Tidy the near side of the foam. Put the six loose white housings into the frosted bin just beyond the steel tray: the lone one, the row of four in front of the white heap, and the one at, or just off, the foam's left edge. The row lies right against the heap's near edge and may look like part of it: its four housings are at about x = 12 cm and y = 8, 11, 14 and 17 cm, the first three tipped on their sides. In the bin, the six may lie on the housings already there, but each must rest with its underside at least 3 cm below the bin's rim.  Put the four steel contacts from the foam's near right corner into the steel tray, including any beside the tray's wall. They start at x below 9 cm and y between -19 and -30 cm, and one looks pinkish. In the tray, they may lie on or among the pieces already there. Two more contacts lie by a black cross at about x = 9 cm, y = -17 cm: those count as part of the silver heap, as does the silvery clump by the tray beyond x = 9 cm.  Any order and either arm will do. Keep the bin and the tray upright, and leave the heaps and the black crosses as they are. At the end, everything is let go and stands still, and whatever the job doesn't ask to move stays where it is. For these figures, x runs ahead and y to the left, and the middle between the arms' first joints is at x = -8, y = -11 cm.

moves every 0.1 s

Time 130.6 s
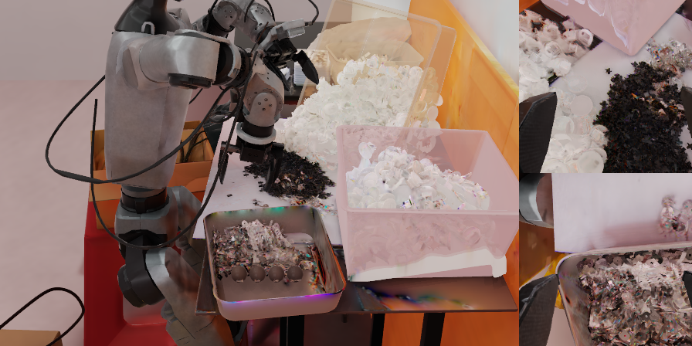C528 R495646522480597517598520497069e479577484 L520627586551557435422498437070e465621635

R499498503
R499499502
R499499502
R498499502
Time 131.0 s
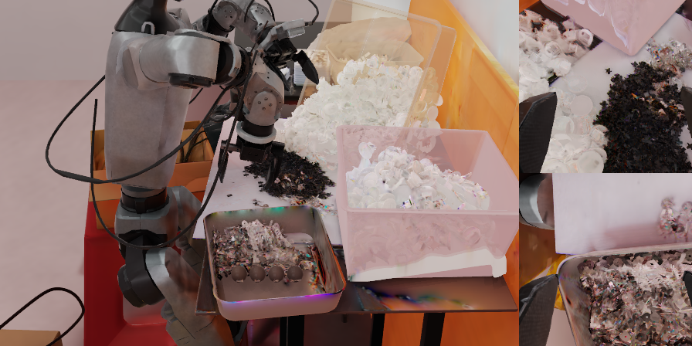C528 R495646522480596518598521497069e479577484 L520627586551557435422498437070e465621635

R499500502
hold
hold
hold
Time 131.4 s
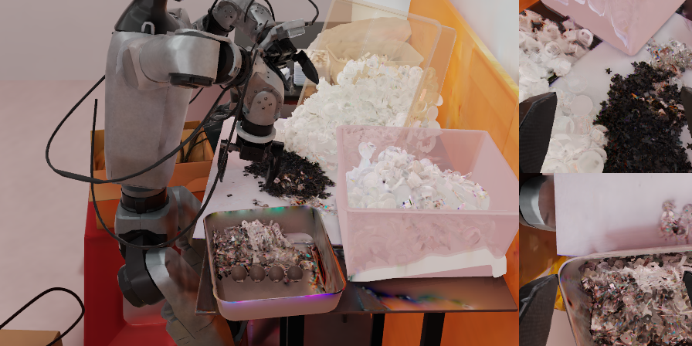C528 R495646522480596518598521497069e479577484 L520627586551557435422498437070e465621635

hold
hold
hold
hold
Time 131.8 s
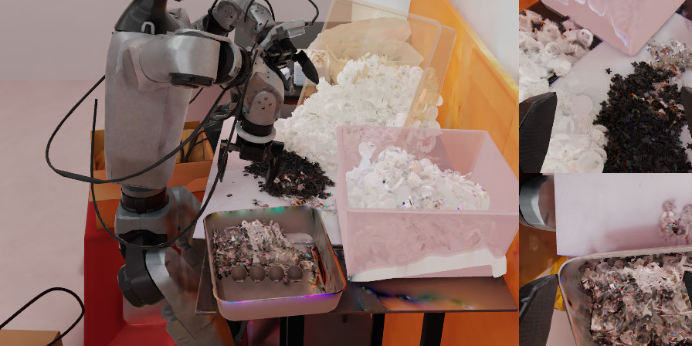C528 R495646522480596518598521497069e479577484 L520627586551557435422498437070e465621635

hold
hold
hold
hold
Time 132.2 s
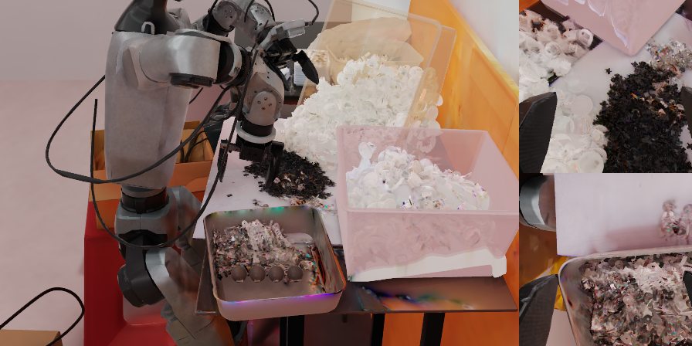C528 R495646522480596518598521497069e479577484 L520627586551557435422498437070e465621635

hold
hold
hold
hold
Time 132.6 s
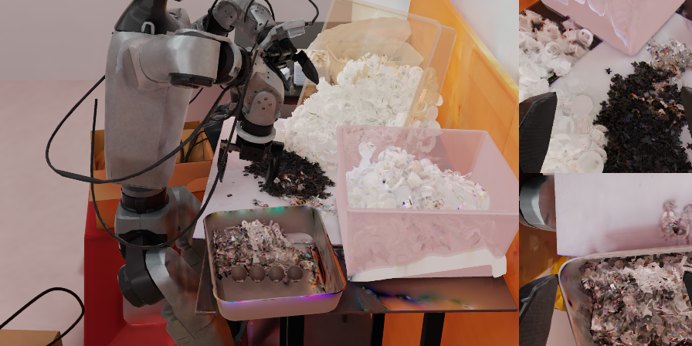C528 R495646522480596518598521497069e479577484 L520627586551557435422498437070e465621635

done
